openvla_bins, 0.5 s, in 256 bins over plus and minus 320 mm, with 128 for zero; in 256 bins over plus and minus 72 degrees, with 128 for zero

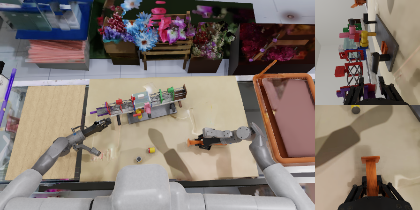R 206 195 1091, -74 25 62, 1 -92 38, 19. L -254 85 1091, 84 -46 29, -6 45 89, 30. Camera 1125, -1 -40 -92

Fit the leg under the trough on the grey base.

128 128 128 128 128 128 0 137 131 131 135 135 130 106
